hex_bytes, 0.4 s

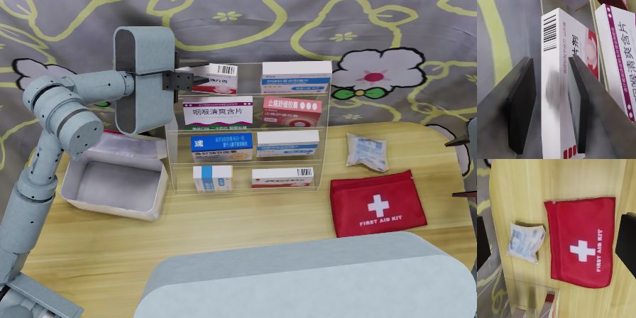R 414 816 272, -2 98 22, 9 22 -97, 88. L -70 711 419, 55 66 51, -7 64 -76, 23. Camera 1020, 0 94 34, 100 0 0

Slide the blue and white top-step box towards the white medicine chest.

8008008008008008000297B187188F800800800C22
